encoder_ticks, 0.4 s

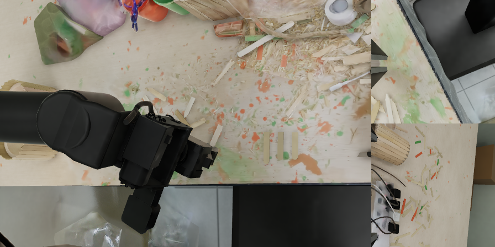R joints 22 -13 -27 -153 0 70 40, 364 -331 242, 80 20 -56, 26 -97 3, 107. L joints -56 48 -107 -128 -56 -22 -75, 157 111 44, 2 2 -100, 40 91 2, 9. Camera 152 -202 718, 8 47 -88, 3 -88 -47
2295,1906,1736,312,2049,2847,2507,107,1406,2592,831,593,1414,1802,1193,9

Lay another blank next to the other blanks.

2295,1906,1736,312,2049,2847,2507,107,1572,2475,896,636,1383,2110,1103,4
